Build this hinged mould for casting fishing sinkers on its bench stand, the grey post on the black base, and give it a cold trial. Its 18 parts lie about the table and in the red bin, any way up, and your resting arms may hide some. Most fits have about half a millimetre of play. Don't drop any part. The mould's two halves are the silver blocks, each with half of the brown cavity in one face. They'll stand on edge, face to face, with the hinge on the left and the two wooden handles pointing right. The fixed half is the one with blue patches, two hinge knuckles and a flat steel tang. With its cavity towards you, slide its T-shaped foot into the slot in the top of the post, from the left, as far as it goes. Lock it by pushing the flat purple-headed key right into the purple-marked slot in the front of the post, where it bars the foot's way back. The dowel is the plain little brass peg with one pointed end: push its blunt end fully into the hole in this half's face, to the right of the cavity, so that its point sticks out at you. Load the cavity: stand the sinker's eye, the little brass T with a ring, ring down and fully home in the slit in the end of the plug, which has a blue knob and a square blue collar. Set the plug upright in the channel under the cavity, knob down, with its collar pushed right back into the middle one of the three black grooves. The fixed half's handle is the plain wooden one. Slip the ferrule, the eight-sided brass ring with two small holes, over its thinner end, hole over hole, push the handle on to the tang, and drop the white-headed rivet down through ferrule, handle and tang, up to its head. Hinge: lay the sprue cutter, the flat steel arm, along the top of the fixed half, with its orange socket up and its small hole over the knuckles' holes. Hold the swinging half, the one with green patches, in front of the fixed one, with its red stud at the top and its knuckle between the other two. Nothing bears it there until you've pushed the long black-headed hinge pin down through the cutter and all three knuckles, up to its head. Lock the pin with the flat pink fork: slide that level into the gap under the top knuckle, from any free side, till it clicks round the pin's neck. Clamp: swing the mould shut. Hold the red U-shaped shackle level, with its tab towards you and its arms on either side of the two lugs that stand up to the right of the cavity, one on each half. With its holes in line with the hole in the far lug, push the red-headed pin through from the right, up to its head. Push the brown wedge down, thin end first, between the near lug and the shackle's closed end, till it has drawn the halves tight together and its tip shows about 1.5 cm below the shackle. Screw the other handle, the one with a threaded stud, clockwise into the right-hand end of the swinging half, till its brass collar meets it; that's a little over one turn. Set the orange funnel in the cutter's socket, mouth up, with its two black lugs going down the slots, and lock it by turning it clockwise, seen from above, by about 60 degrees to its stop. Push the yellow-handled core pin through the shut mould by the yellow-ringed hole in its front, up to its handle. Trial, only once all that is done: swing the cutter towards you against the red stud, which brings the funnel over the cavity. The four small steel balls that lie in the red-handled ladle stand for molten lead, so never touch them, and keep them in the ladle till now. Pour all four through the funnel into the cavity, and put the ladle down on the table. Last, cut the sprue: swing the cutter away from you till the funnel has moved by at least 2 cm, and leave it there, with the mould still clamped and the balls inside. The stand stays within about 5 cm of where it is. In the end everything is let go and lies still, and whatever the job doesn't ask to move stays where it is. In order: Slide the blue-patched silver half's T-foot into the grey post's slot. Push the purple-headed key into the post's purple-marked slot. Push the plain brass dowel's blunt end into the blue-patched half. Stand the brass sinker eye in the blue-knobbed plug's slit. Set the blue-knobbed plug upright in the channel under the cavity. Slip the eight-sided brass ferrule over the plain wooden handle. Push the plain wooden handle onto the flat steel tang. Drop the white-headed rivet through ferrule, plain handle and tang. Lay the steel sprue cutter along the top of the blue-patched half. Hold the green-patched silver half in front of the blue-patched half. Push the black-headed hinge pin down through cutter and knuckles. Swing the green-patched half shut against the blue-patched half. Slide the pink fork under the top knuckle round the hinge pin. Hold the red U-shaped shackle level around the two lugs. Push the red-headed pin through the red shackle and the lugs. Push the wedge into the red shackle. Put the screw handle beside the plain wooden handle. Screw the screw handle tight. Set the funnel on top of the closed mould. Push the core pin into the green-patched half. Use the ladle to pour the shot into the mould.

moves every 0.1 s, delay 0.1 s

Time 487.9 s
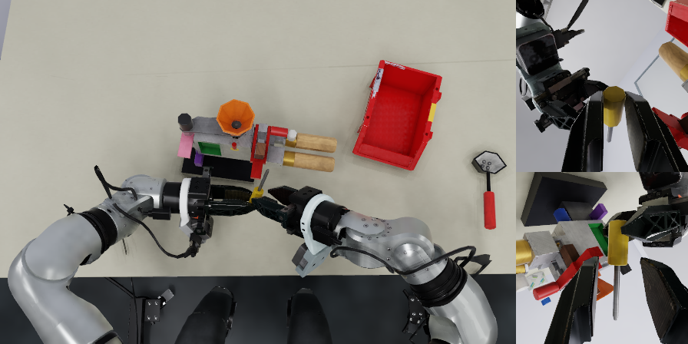C575 R495667287430559539430449450031e560654241 L496671284600501494505550587015e430643259

R494506504
R494505504
R496503503
R498501502
hold
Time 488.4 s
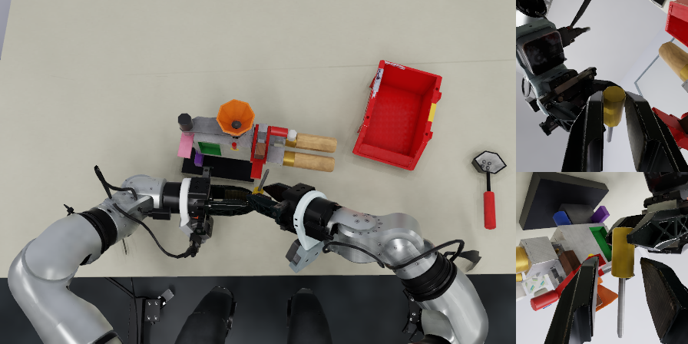C575 R493669289430559539429449451031e559656243 L496671284600501494505550587015e430643259

hold
hold
hold
hold
R499500500501500500474
R499500499501500500474
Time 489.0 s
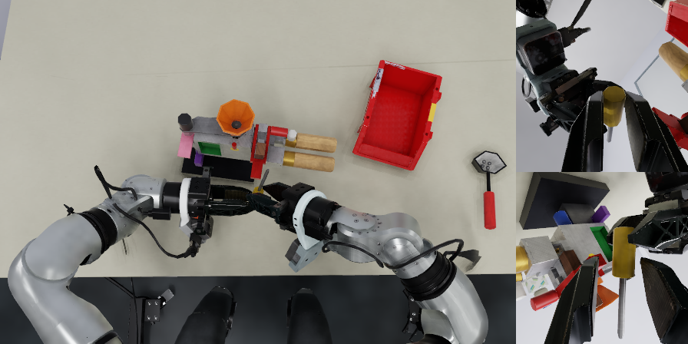C575 R493669289430559540429450451026e559656243 L496671284600501494505550587015e430643259

R500500499500500500486
R501500500500500500491
R501500500500500500491
R501501500500500500492
hold
hold
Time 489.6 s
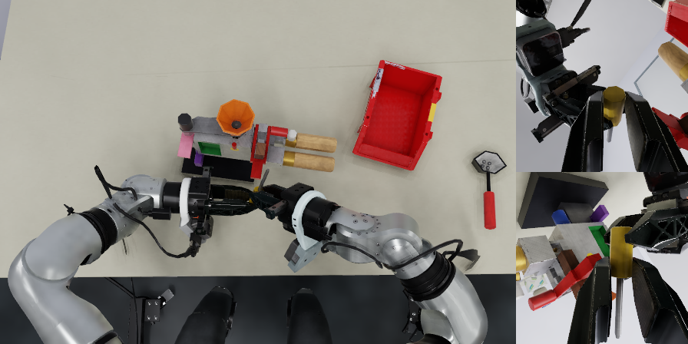C575 R493668289430559540429449450015e559656243 L496671284600501494505550587015e430643259

hold
hold
L499500500500499500514
L499500500500499500512
L499500500500499500509
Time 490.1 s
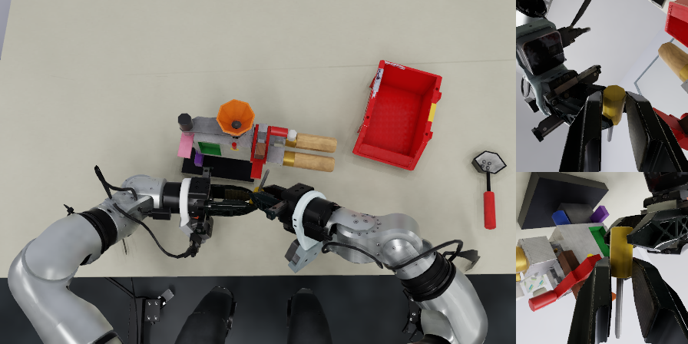C575 R493669289430559540429450450015e559656243 L495671284600501494505550587021e430643259

hold
hold
hold
hold
hold
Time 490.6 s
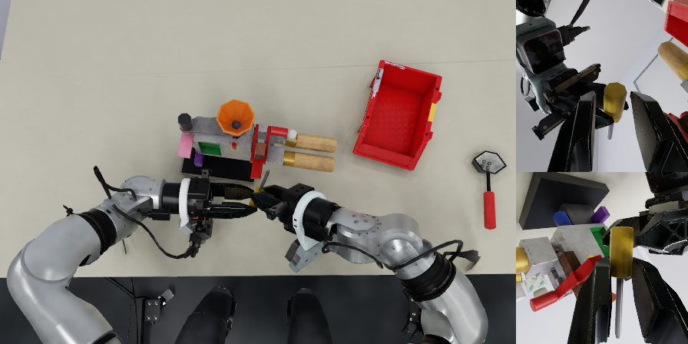C575 R493669289430559540429450450015e559656243 L495671284600501495504550587026e429643258

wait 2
R500487506497504504490 L492500500500500500506
R500475512495508508490 L485500501500500500506
R499466515492510511490 L476488502498496498500
R499465515491510512490 L472477503495492497500
R499466514490510512490 L480462497494489498500
R499468514490510512490 L494455489494490500500
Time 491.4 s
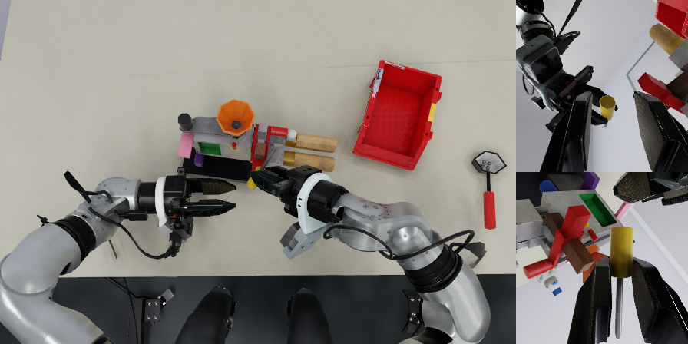C575 R494657295428553545431438463015e558652245 L486666286600500503498551586031e425639253

R500479509493506508490 L504462481497491507500
R500491503496503504490 L508473476498494513500
R499500499 L509489478501496519500
L508499483501496522500
R498501499 L506505493502495523500
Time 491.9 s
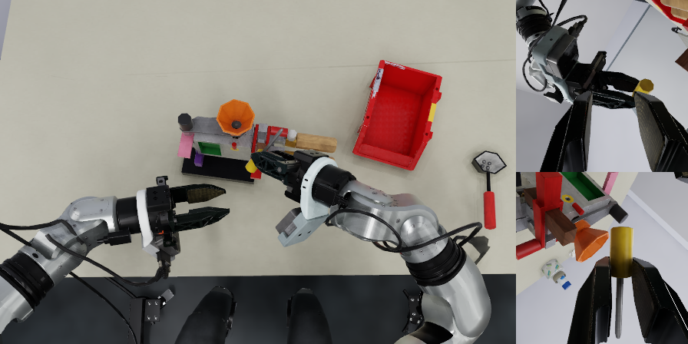C575 R494650298427550547434430473015e557649247 L486651280597514518478548585031e417628238

R499501499 L503505500503494522500
L501503511503492520500
L500500517503491518500
L500498518502492513500
L500496515501493509500
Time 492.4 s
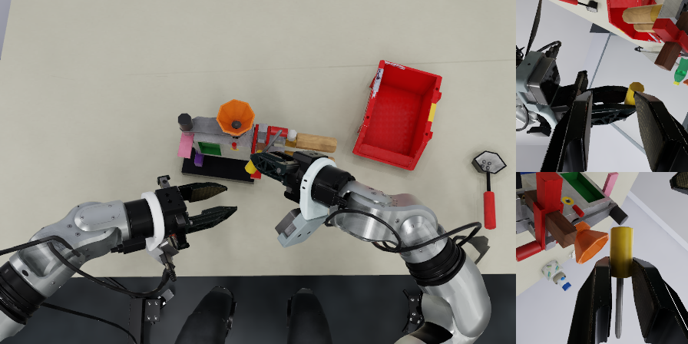C575 R494650298427550547434430473015e557649247 L487652283586541530456532584031e417625235

L500495513501494506500
L500494510501496505500
L500494509501497504500
L500494509501497504500
L501493509501496504500
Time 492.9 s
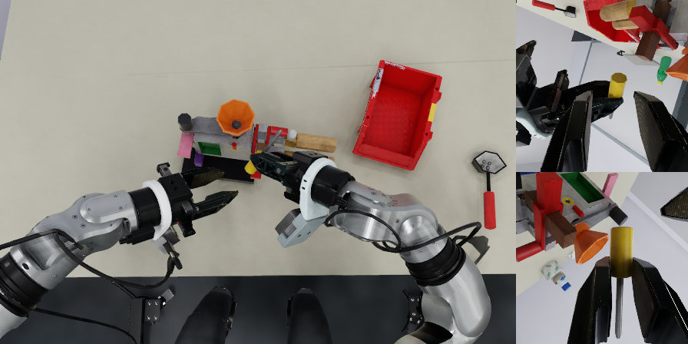C575 R494650298427550547434430473015e557649247 L487651287580547536448525582031e419623238

L501493509501496504500
L501495506501498502500
L501497504
L501497502
L501497502
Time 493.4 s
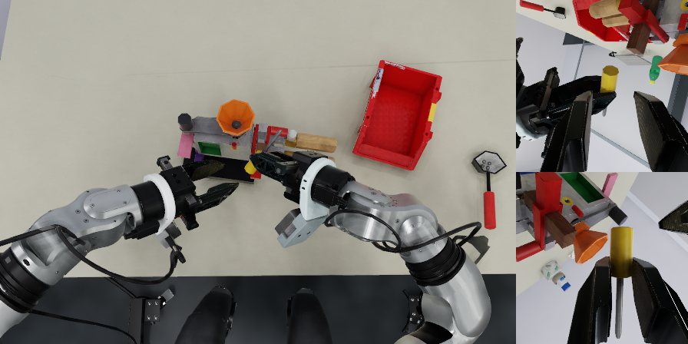C575 R494650298427550547434430472015e557649247 L487649290576550540444522580031e420621239

L501498501
L501498501
hold
hold
hold
hold
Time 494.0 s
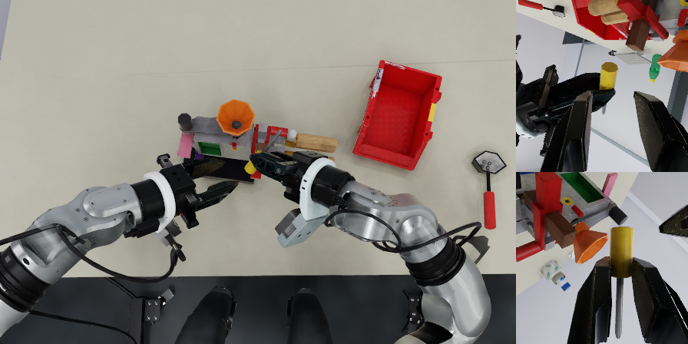C575 R494650298427550547434430472015e557649247 L487649290576550540444521580031e421621240

L507504503500501501500
L512507506501502501500
L514508508502503500500
L511505509503502500500
L508504508503501501500
L504503505
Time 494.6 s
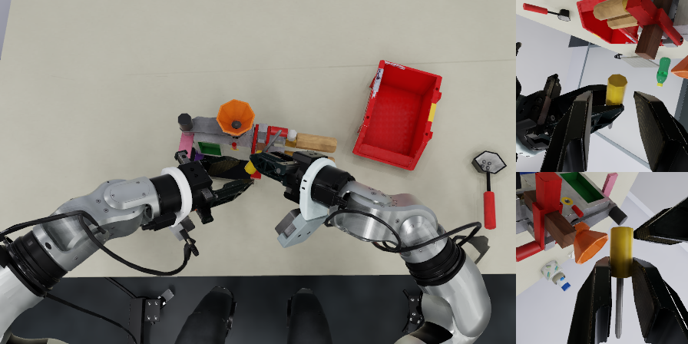C575 R494650298427550547434430472015e557649247 L492652292578551537447521582031e423620244

L502503505
L503504505
L505504506
L505504506
L504503506
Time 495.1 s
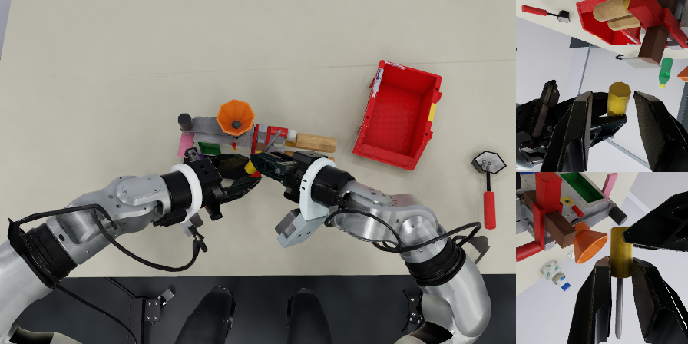C575 R494650298427550547434430472015e557649247 L495653293578551537448520583032e425620246

L501502504
L499500503
L499500502
hold
L499500502
hold
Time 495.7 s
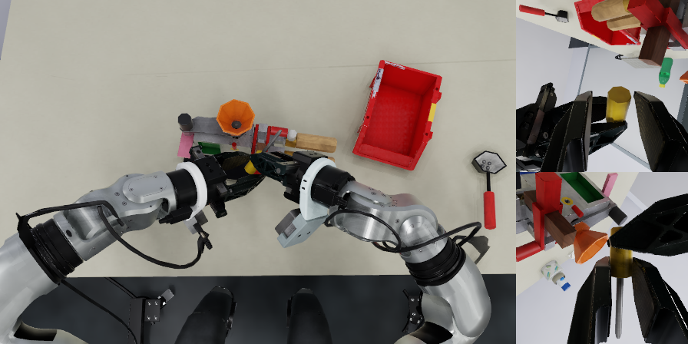C575 R494650298427550547434430472015e557649247 L496654294578551538447520583032e426620248

hold
hold
L499500500500500500474
L500500500500500500474
L500500500500500500486
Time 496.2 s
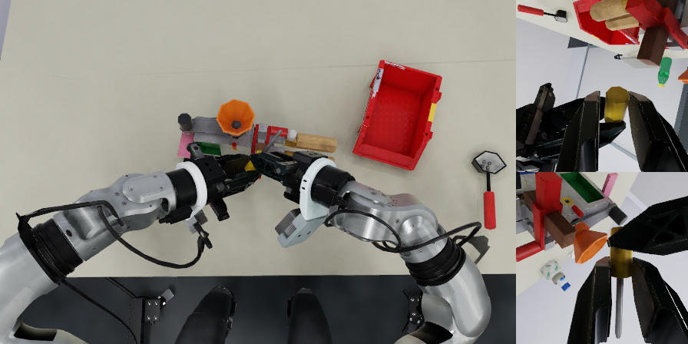C575 R494650298427550547434430472015e557649247 L495654294577551538447519582018e426620248

L501500499500501499491
L501499499500501499491
L501500499500501500491
hold
hold
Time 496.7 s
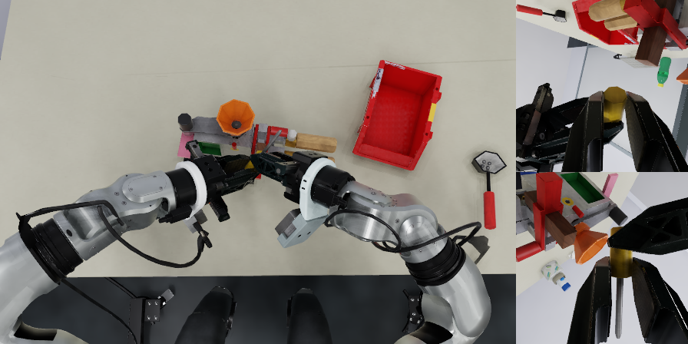C575 R494650298427550547434430472015e557649247 L495654294577551538447519582015e426620248

hold
hold
R500500500500500500514
R500500500500500500512
R500500500500500500509
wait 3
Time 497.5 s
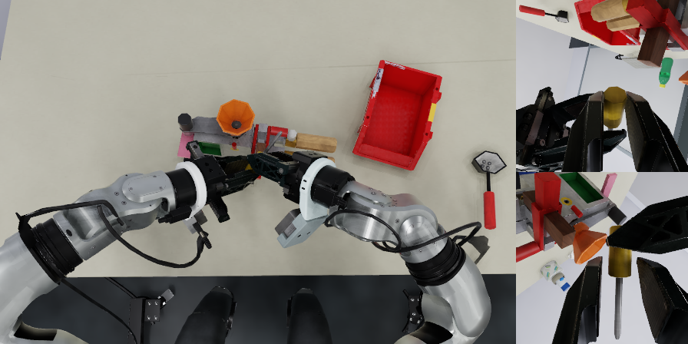C575 R493650298427550547434430472026e557649247 L496654294578551537447520583015e426620248

hold
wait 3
R506497497 L496499503495495499490
R512493495 L492499506490489498490
R522486488497501504500 L489499506485486497490
R527482482494502507500 L488500504483487496490
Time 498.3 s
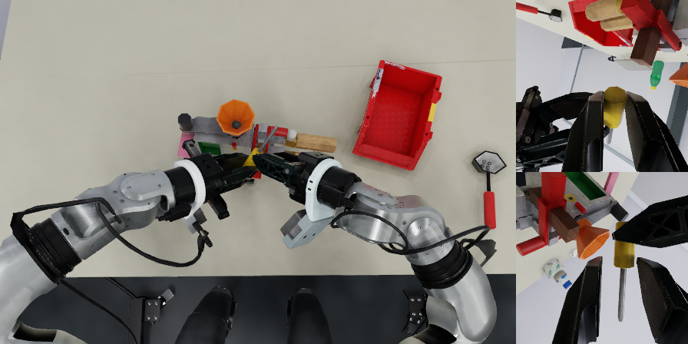C575 R497649297428551547434430473026e558648245 L494654295575553540442524578015e426620247

R520485484495501507500 L491501502487491497490
R510488487493500510500 L490501498486492497490
R507493491489502514500 L489501494484492497490
R510496493486505516500 L486502490480491496490
R509496495486506517500 L486505487479492495490
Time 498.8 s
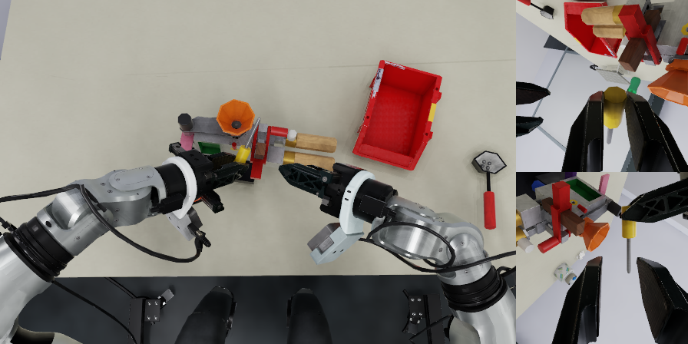C575 R504645292423546544443419486026e564646238 L490653295571559538433540563015e426619246

R508497497486506516500 L485509486478493494490
R508497498485506516500 L486512486478493494490
R509499500485507516500 L486517488478492495490
R509501500485507515500 L486521490478491495490
R510502501485507515500 L486526491479491496490
